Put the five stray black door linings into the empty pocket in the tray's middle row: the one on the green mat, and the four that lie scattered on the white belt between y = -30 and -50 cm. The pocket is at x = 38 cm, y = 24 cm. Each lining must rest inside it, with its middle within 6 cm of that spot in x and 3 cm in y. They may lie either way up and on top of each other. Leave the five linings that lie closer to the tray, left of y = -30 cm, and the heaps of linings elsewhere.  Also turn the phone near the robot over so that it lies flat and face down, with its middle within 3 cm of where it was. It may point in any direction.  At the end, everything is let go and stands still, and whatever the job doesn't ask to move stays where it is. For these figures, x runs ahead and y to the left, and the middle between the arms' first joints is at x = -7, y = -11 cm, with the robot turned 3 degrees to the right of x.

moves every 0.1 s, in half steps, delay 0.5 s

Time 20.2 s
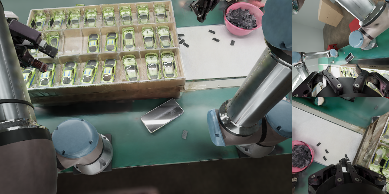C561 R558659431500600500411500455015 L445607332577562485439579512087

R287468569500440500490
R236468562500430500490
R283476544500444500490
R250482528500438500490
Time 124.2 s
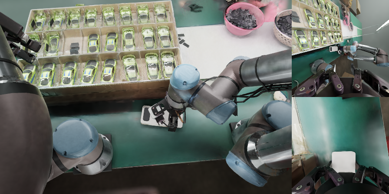C561 R525701333496600500490500401080 L437600333577562485560421488060

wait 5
R500498500500500500514
R500498500500500500507
R500498500500500500507
R500496500500500500507
R500476500500500500507
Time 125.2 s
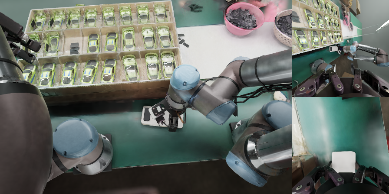C561 R526701333496600500489500401080 L437600333577562485560421488060

R500456500
R501418492
R502388486
R502368476
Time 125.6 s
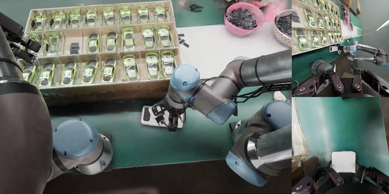C561 R526701333496600500489500401084 L437600333577562485560421488060

R503358468
R505376470
R505398472
R505432481
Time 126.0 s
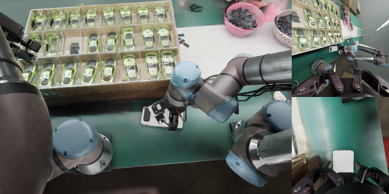C561 R525696333496600500489500401087 L437600333577562485560421488060

R504460489
R503480494
R502492498
R500496498
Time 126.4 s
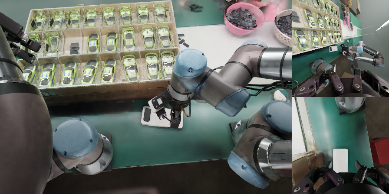C561 R525681330496600500489500401087 L437600333577562485560421488060

hold
hold
hold
hold
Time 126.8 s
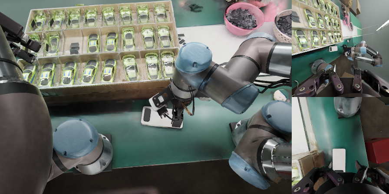C561 R526674328496600500489500401087 L437600333577562485560421488060

hold
hold
hold
hold
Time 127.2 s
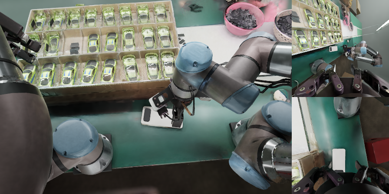C561 R526674328496600500489500401087 L437600333577562485560421488060

hold
hold
hold
hold
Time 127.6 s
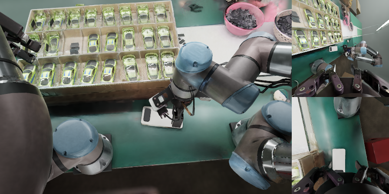C561 R526674328496600500489500401087 L437600333577562485560421488060

hold
hold
hold
hold
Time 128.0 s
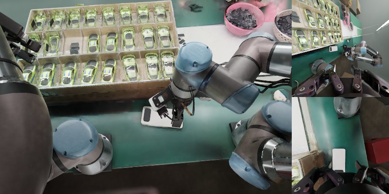C561 R526674328496600500489500401087 L437600333577562485560421488060

done
